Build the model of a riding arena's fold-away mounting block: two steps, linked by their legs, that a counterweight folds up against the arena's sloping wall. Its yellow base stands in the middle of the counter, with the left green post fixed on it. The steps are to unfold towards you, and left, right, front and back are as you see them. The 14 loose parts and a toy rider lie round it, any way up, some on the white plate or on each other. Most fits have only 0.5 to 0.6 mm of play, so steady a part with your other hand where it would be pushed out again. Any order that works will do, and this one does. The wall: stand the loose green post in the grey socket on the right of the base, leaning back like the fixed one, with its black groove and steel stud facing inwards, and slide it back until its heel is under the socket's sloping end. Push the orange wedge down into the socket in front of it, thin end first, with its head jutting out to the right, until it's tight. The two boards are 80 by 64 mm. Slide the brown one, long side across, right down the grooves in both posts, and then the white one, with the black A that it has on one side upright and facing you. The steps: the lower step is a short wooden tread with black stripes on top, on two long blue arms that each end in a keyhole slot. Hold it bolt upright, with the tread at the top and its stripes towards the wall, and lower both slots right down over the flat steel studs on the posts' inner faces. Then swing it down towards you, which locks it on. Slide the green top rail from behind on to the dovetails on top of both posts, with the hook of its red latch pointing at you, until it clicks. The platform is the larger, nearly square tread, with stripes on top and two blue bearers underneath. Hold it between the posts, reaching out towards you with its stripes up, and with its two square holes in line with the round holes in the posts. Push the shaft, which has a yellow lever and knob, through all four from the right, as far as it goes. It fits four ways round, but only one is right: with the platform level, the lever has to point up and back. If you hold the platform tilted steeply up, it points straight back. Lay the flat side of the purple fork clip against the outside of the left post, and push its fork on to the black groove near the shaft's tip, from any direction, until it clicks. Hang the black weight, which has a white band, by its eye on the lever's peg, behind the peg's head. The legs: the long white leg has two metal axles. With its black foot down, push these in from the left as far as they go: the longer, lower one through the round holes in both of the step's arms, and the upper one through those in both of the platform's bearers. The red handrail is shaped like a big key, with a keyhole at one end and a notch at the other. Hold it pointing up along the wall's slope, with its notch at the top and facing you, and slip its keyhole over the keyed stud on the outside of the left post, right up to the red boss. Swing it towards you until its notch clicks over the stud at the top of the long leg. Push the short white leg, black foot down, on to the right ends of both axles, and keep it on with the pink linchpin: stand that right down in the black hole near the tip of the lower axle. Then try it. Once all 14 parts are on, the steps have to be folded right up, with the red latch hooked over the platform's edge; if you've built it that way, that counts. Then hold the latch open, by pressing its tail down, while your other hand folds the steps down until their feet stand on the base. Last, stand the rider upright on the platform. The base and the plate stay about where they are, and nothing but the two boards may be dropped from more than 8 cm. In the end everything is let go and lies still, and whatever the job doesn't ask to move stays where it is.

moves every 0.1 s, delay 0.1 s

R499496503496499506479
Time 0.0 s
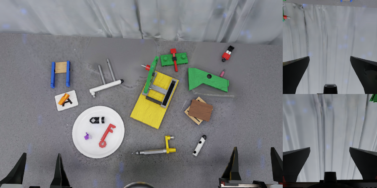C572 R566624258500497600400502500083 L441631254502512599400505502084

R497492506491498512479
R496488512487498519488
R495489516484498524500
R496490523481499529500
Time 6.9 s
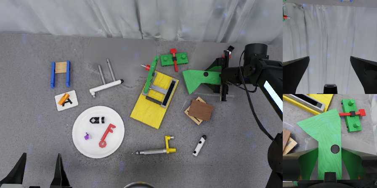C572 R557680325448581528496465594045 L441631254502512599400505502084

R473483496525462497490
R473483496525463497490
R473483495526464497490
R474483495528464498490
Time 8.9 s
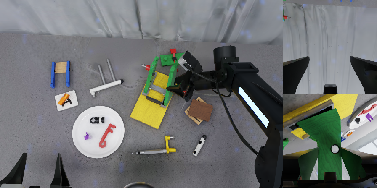C572 R523666311419557510457453423045 L441631254502512599400505502084

R497494502502499504490
R497494502502499504490
R497494502501499504490
R497494502501499504490
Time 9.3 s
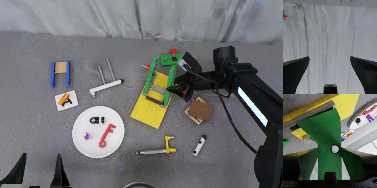C572 R522666311418557510458453422045 L441631254502512599400505502084

R498495501501499503490
R499497501
R500498501
hold
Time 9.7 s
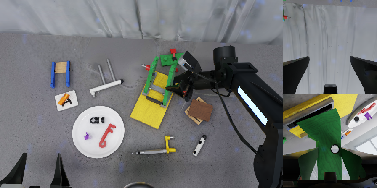C572 R522665311417555510460453421045 L441631254502512599400505502084

hold
hold
R500502501501501500490
R501504501
R501505501
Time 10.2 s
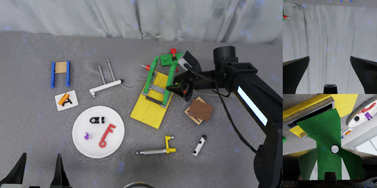C572 R522666311417554510460454421045 L441631254502512599400505502084

R501503502
R500503501
R499502501
R498501501
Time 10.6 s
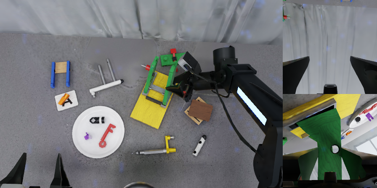C572 R522666312417554511460454421045 L441631254502512599400505502084

R498501501
R499502502500501501490
R501503502501501502490
R503503501502501505490
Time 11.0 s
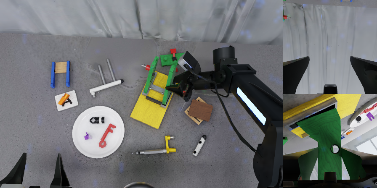C572 R522667312416553512460454421045 L441631254502512599400505502084

R505503501503500506490
R506503500504500507490
R506502499504500507490
R504503501503500505490
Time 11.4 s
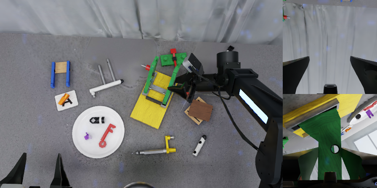C572 R524667312412545514464453420045 L441631254502512599400505502084

R502505502
R500507500502500499490
R499506499504500498490
R499507498505500497490
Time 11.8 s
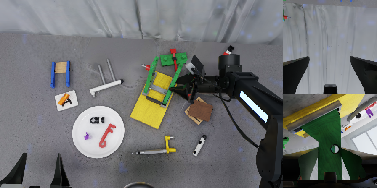C572 R525670312411543515465454419045 L441631254502512599400505502084

R499506499506500496490
R499507500506500495490
R499508501506500495490
R500507501504501496490
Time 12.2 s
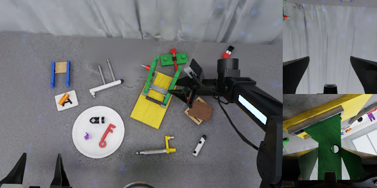C572 R524672311412544517464460416045 L441631254502512599400505502084

R502504504503501498490
R503502507
R503501507
R502501504
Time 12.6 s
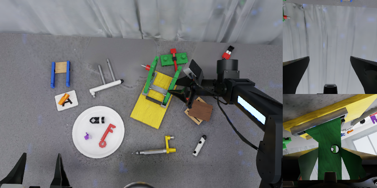C572 R525673312412545518463462415045 L441631254502512599400505502084

R501501502
R500502501
R500501501
R501501502
R501501502
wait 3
R500501501500500499518
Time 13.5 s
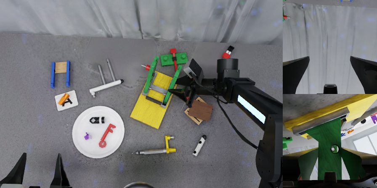C572 R525673312413545518463462415045 L441631254502512599400505502084

R500501501500500499518
R501500500500500499515
R500501498
R500501497
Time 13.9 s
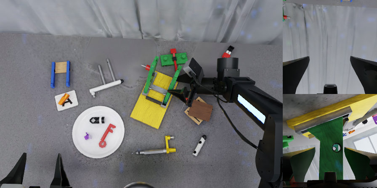C572 R525673313413546519462464415061 L441631254502512599400505502084

R500501498
hold
hold
hold
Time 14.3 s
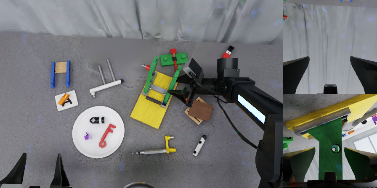C572 R525673313413546518462463415061 L441631254502512599400505502084

R506497498
R510494497
R512493497
R510494498
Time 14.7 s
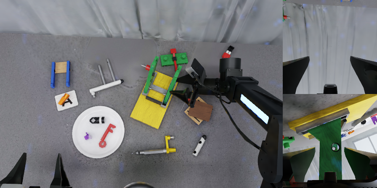C572 R528672312414547519462463415061 L441631254502512599400505502084

R507494498
R506494498
R506493498
R505493498
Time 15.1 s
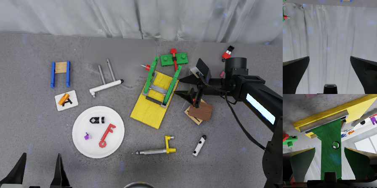C572 R531671312414547519461463415061 L441631254502512599400505502084

R505493498
R502495499
R500496499
R499496500
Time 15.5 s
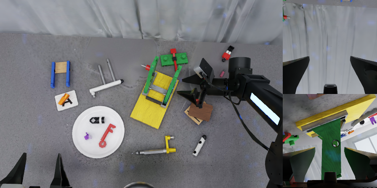C572 R533670311414547519461463415062 L441631254502512599400505502084

R499496500
R499496500
R499497500
R499498500
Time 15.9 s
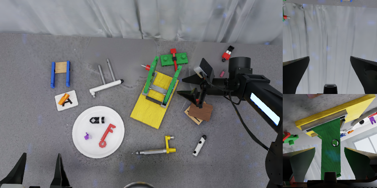C572 R532669311413547518462463415062 L441631254502512599400505502084

hold
hold
hold
R503488497500503497500 L499492503493500503461
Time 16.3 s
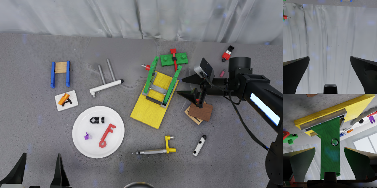C572 R532669311413546518462463415062 L441631254502512599400505502084

R507476494499506493500 L498484506486500506461
R512465491499510489500 L496476515480501510474
R515462487498513487500 L496477522475501513493
R519460479497517485500 L496483536470503514500
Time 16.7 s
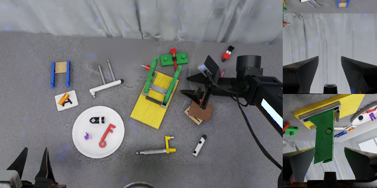C572 R535656307420554526451468419062 L439623260501536593400496502045

R523457474497520484500 L494489547466504515500
R526458467498524484500 L492504555465506515500
R528462463499526485500 L492514556466507514500
R531467458500528487500 L492529553468508511500
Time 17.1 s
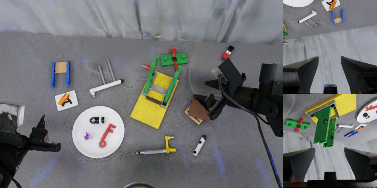C572 R544638295441567545427480435062 L437621281498572569402484514045

R532471456502529488500 L492536550470509509500
R534477453504531490500 L492547543472509507500
R535482452505532491500 L492551539473509506500
R534487456506531494500 L492557531474509505500
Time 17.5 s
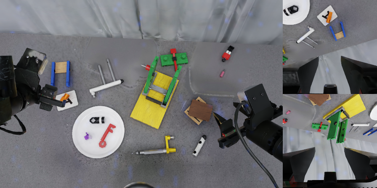C572 R555628277470569566407494463062 L434637300497592540406484530045

R533491459508529495500 L492561526475509505500
R529496465508526497500 L493565517476508503500
R527497470508524498500 L493566512477508502500
R522498478507519498500 L494562504479507501500
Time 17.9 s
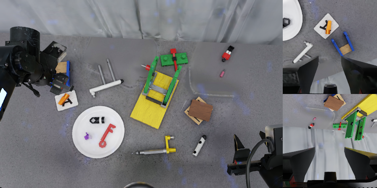C572 R565626263494563577400500493062 L431660310496599513410490543045

R519498482506516499500 L495557499481507501500
R512498491504510499500 L496549495484506500500
R508498497503506499500 L496544493487505500500
R505498500502503499500 L497535492491503500500
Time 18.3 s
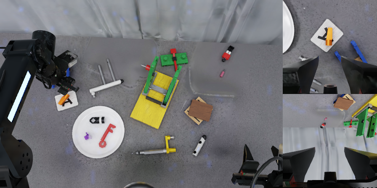C572 R569627259504560580400500505062 L429678310496600496413499550045

R504496501502503499500 L498528493495502500500
R504495501502503499500 L499517495497501500500
R503495501502502499500 L499511496
R503496501 L499507496
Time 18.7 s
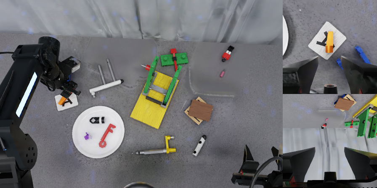C572 R570626259505560580400500506062 L429683310496600494414499551045

R502497501 L500507496
R501498501 L500507495
L500505495
L500502497
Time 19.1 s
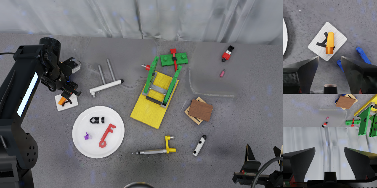C572 R570626259506559581400501507062 L429684309496600492414500551045

L500502498
hold
hold
hold
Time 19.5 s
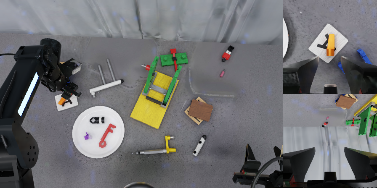C572 R570626259506559581400501507062 L429685308496600491414501551045

hold
L499505498
L498511496
L498512497499499499500
L498508500
L499507500
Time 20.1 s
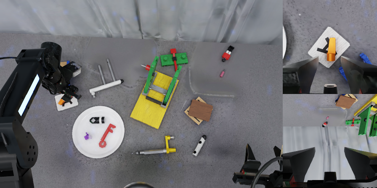C572 R570626259506559581400501507062 L428689307496599490414502551045

L500508499
L501508500
L501509500
L501508500
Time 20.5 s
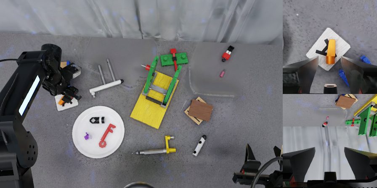C572 R570626259506559581400501507062 L428691307496599490414502551045

L501505500
L501503501
L501502501
hold
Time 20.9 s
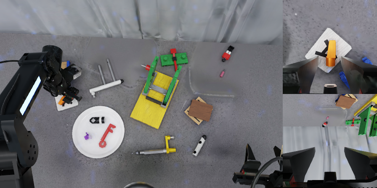C572 R570626259506559581400501507062 L428692306496599490414502551045

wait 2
L501501501501500500460
L501501501501500500460
L500501500500500500469
L498501500500500501483
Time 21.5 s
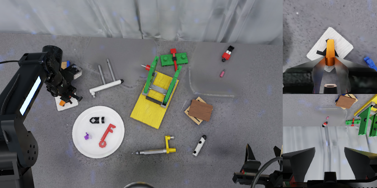C572 R570626259506559581400501507062 L429692306498599490414503550018

L499501500500500501483
L499501500500500501483
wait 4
R490503507498497507466 L499487500
R480507514496495513466 L500475500
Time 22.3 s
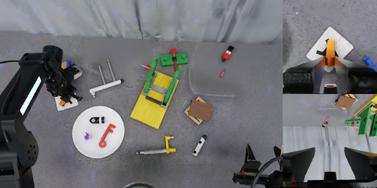C572 R570626260505560580400499506050 L429692307497599490414502551018

R467511521493492521478 L514470497499491497490
R461513523492491526500 L529469495499482493490
R455515524489490531500 L548476491497472490490
R450517524486490534500 L560481487495466488490
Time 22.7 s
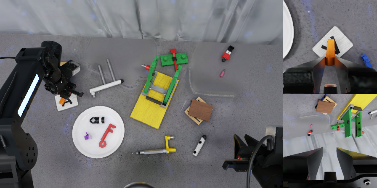C572 R556631268477567571404471497028 L435685306501599489406505534018

R449517521483490535500 L563481484493462488490
R449517518481491535500 L561479482491460489490
R452516513480492534500 L558478480488459490490
R453516510478492533500 L557477478485460491490
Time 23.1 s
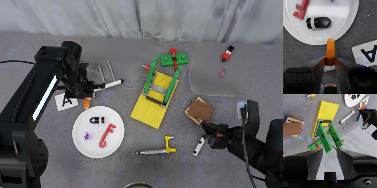C572 R538639275442565549425434500028 L457680301518597485402517487018

R457515506477493532500 L556476476483461492490
R460516504476493531500 L555475475481461494490
R466514501476493528500 L553474473479462495490
R471512499477494525500 L551473472477463496490
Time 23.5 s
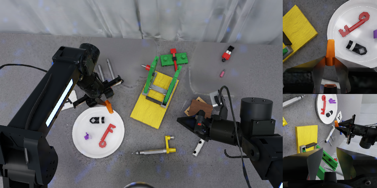C572 R523646277417551524453414520028 L477674294534592478420515441018

R476509497481495520500 L548473471476465497490
R479509497484496516500 L545472470475466499490
R481507498491497510500 L539473472475469500490
R481506500495498506500 L535474474476472501490
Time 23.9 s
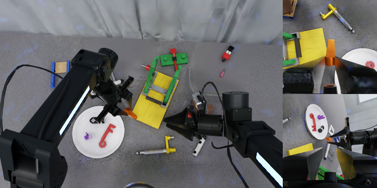C572 R515651277408538511468412536028 L494667285545584470451496413018

R488502499498499503500 L529477476478477501490
R495501498 L524478478480480502490
R500501497 L518480482484484501490
R500501497 L515482484487487501490
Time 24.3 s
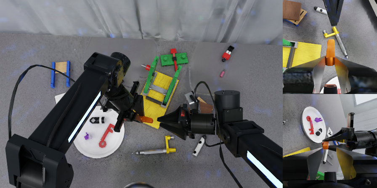C572 R512651277407536510470412536028 L503663278552578464474475407018

R500501497 L509486490491493500490
R500501497 L504489494495497500490
R500501497 L502491495497499499490
R500501498 L501493495497499499490
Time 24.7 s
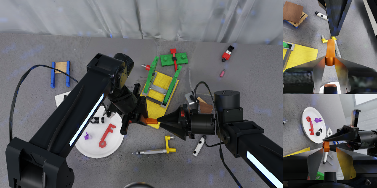C572 R512651277407536510470412537028 L505661277553577464479470407018

L501493495497499499490
L502492495
L501494496
L501495498
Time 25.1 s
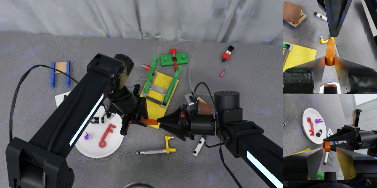C572 R512651276407536509470412537028 L505660276554575462480468407018

L501496499
L500497500
hold
hold
